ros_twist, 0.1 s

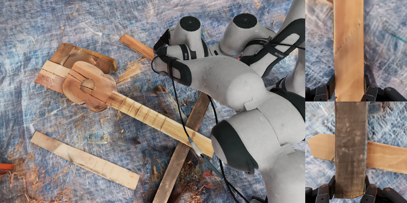R 288 -275 47, 1 10 -99, 100 -9 0, 51. L 483 -272 18, 10 -3 -99, -26 -97 0, 53. Camera 397 238 1000, 11 -30 -95, -94 -34 0

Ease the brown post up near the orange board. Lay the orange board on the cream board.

right_twist: {linear: {x: -0.003, y: 0.001, z: 0.000}, angular: {x: 0.00, y: 0.00, z: 0.00}}
right_gripper: {position: 0.011}
left_twist: {linear: {x: 0.051, y: -0.006, z: 0.005}, angular: {x: 0.00, y: 0.00, z: 0.00}}
left_gripper: {position: 0.013}
